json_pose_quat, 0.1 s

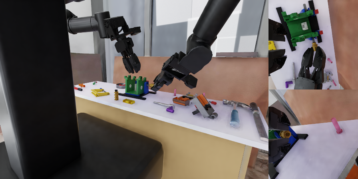R 325 -118 61, 48 70 -53, -72 -5 -70, 19. L 226 -49 149, 25 -28 -93, -27 -94 21, 20. Camera -368 -459 231, 80 55 -25, 57 -82 0
{"right": {"position": [0.325, -0.118, 0.061], "rotation": [0.482, -0.723, 0.495, 0.001], "gripper": 0.019}, "left": {"position": [0.226, -0.049, 0.149], "rotation": [0.126, 0.975, -0.117, 0.143], "gripper": 0.020}}

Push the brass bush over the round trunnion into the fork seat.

{"right": {"position": [0.324, -0.112, 0.060], "rotation": [0.483, -0.723, 0.493, -0.003], "gripper": 0.000}, "left": {"rotation": [0.127, 0.975, -0.117, 0.142], "gripper": 0.021}}
